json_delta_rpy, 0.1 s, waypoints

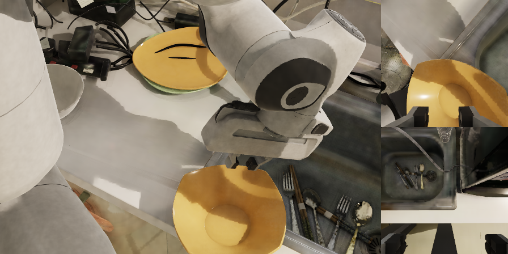R 330 -260 354, 5 1 -100, -2 -100 -1, 78. L 335 152 132, -29 30 -91, 63 -65 -42, 29. Camera -117 7 733, 59 32 -74, 49 -87 1

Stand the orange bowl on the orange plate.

{"left": {"position": {"x": 12.6, "y": -40.6, "z": -9.0}, "rotation": {"roll": 4.8, "pitch": 2.8, "yaw": -3.1}, "grip": 0.40}}
